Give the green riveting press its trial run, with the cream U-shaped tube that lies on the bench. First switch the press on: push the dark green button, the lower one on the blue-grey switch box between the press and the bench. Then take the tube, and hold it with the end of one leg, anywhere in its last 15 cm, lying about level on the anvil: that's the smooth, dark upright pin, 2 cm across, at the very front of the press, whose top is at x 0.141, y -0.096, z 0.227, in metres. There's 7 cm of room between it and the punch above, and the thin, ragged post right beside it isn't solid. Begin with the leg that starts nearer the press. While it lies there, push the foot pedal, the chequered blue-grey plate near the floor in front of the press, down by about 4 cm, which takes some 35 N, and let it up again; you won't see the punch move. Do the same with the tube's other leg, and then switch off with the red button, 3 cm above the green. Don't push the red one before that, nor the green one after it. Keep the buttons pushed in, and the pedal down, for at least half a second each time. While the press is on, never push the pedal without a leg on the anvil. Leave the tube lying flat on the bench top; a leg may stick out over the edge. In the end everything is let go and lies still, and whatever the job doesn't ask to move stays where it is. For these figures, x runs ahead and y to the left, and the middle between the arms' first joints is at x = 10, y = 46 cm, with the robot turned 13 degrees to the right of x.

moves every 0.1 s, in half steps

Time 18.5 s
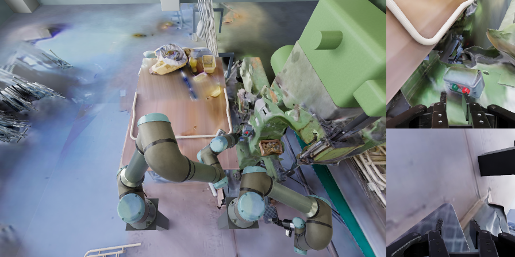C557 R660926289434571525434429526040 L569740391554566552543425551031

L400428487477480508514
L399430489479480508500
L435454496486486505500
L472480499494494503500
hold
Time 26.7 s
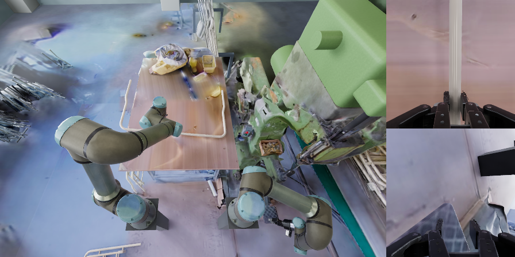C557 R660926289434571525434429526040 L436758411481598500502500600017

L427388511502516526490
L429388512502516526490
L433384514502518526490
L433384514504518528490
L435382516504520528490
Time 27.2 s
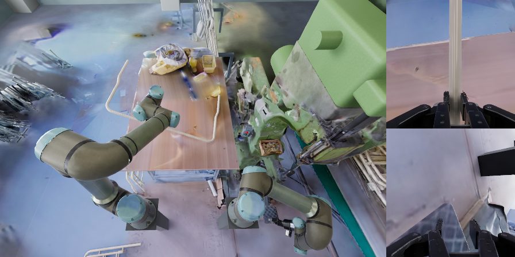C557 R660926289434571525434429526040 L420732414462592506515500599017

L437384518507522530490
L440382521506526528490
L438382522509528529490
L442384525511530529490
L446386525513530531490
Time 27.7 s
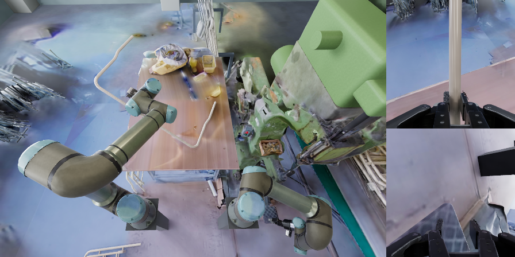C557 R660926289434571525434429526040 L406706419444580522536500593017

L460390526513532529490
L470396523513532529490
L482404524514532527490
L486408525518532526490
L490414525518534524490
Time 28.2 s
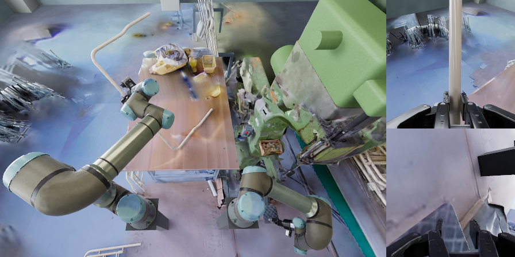C557 R660926289434571525434429526040 L400683425437563546558500581017

L492420525518534524490
L494426523520534522490
L496432522522532522490
L497438514522534520490
L499442510522532520490
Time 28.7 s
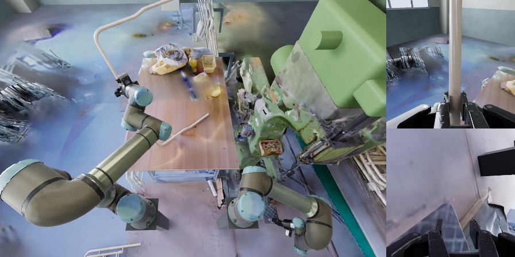C557 R660926289434571525434429526040 L400667430443542571578500563017

L504444502526532520490
L510446499528532518490
L520452496528532518490
L526456496526532516490
L532456493525534512490
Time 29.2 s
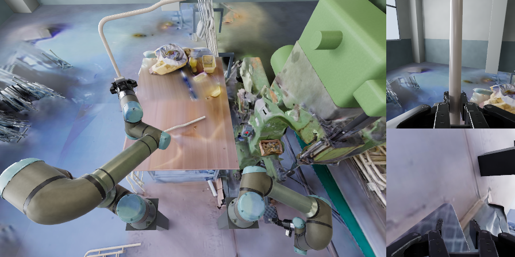C557 R660926289434571525434429526040 L403655430460518590591500541017

L537452491525536510490
L545432488525538508490
L553414487523538506490
L561396485516540503490
L565386486512540501490
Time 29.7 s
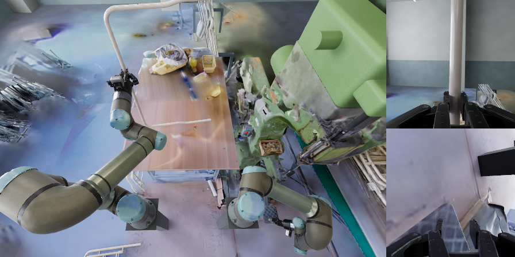C557 R660926289434571525434429526040 L414640428486502599599500514017

L567382486506538499490
L567384488502534500490
L565384488500532500490
L565384488500530500490
L563382488502528500490
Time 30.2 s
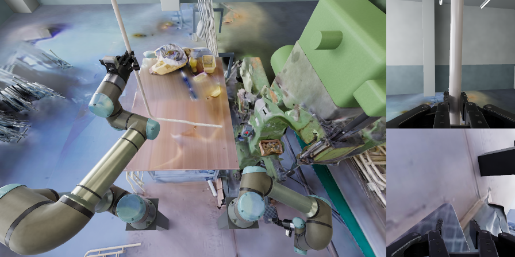C557 R660926289434571525434429526040 L430612425515501599599500485017

L565382488502528500490
L557396491502524500490
L550408494500520500490
L536434497500514500490
L530448497500512500490
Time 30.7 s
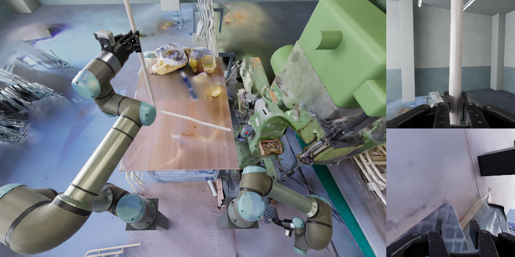C557 R660926289434571525434429526040 L442591423531500595595501469017

L516476499500506498490
L506488499
hold
hold
hold
L512498501500502500490
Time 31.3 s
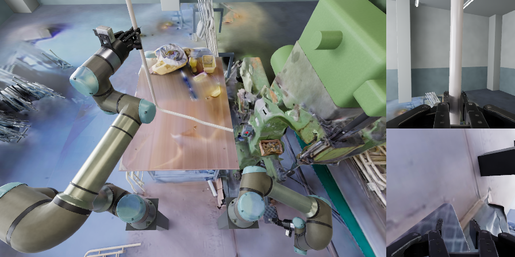C557 R660926289434571525434429526040 L443589423533500594594500467017

L549500506500506500490
L603502511500512500490
L660502510502516500490
L701502498502522500490
L733504479502524498490
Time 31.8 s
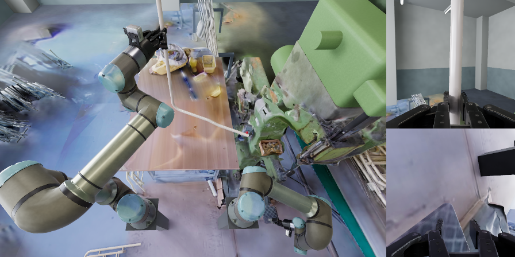C557 R660926289434571525434429526040 L474590424544499590590500456017

L751508455500526498490
L759510431500526498490
L747510408500526498490
L724510396500524498490
L687508393500520498490
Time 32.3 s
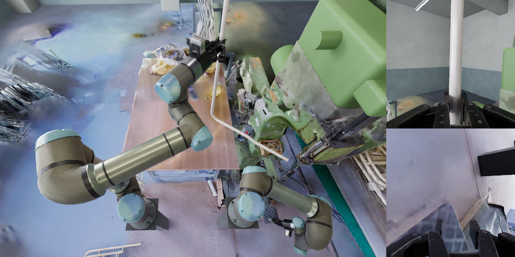C557 R660926289434571525434429526040 L529592406561499579579499439017

L642506409500516500490
L585504438500510500490
L536502473
L507500493
hold
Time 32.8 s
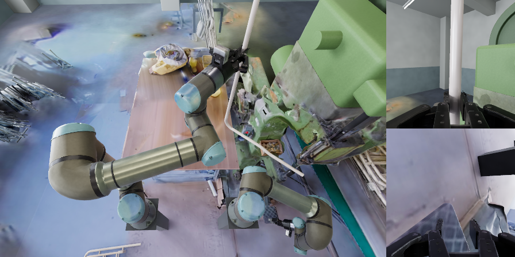C557 R660926289434571525434429526040 L544593396565499576576499435017

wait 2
L500512500
L500538500
L500552500
L500538500
L502516500
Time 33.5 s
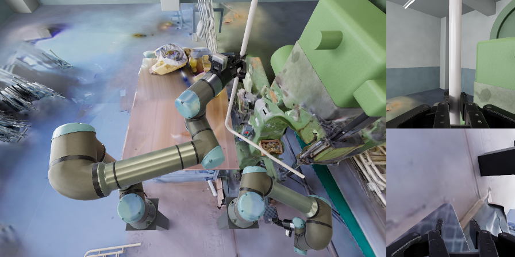C557 R659926289434571525434429526040 L544599396565499576576498435017

L502506500
L502506500
L502504500
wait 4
R500502500
R502504498
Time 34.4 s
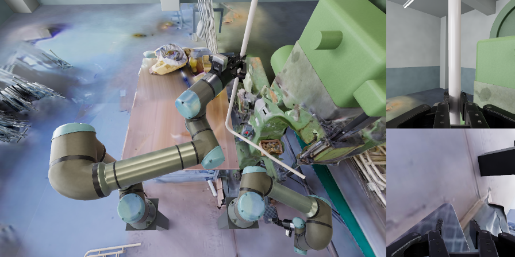C557 R660926289434571525434429526040 L544600396565499576576499435017

R502508500
R500508500
R498508502
R498506502
R498506502
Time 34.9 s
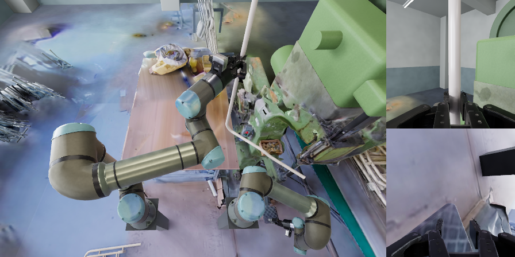C557 R660928289434571525434429526040 L544600396565499576576499435017

R498504502
R498504502
R498504502
R500506502
R500506502
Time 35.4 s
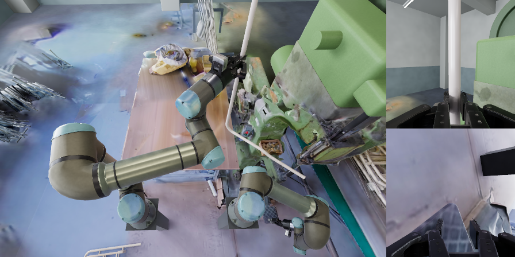C557 R660929289434571525434429526040 L544600396565499576576499435017

R500506502
R498504500
R498504502
R498504502
R498506502
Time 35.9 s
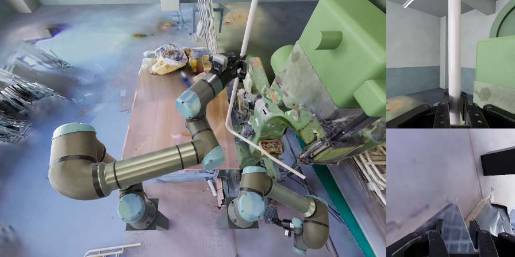C557 R660929290434571525434429526040 L544600396565499576576499435017

R498508502
R498508502
R498508502
R498508502
R498508502
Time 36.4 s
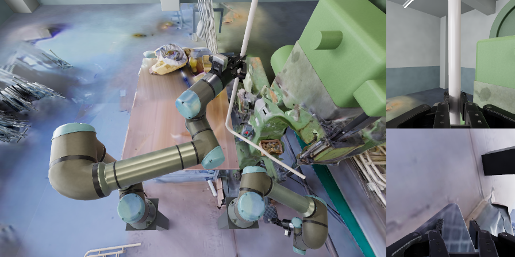C557 R660931290434571525434429526040 L544600396565499576576499435017

R498510502
R498512504
R498514504
R498514504
R498514504
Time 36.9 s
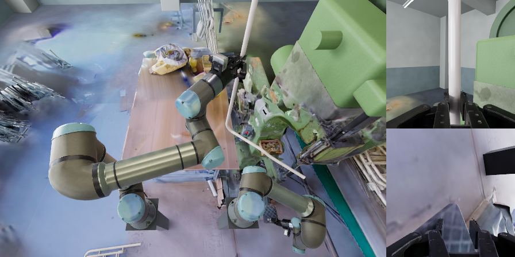C557 R660933290434571525434429526040 L544600396565499576576499435017

R498514504
R498514504
R498516504
R498516504
R498516504
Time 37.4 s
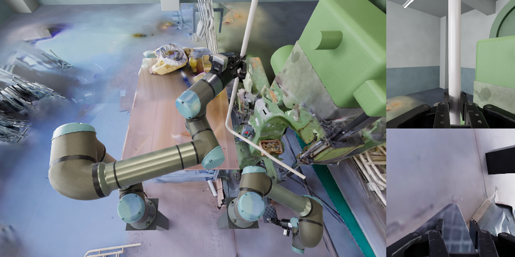C557 R660935291434571525434429526040 L544600396565499576576499435017

R498514504
R498514504
R498510504
R498510504
R498510504
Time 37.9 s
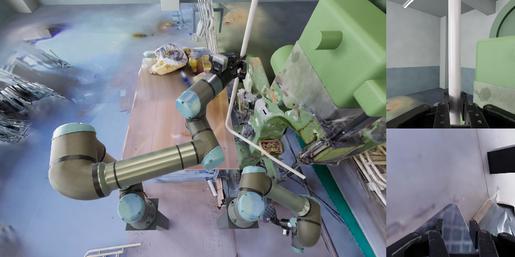C557 R660937291434571525434429526040 L544600396565499576576499435017

R498512504
R498510504
R498510504
R498510504
R498510504
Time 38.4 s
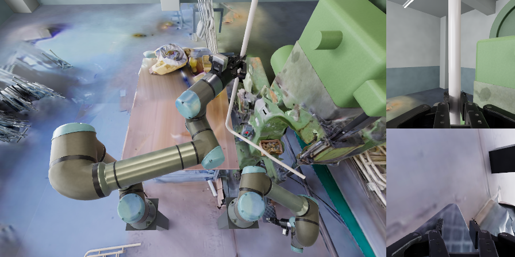C557 R660939292434571525434429526040 L544600396565499576576499435017

R498508504
R498508504
R498508504
R498508504
R498506504
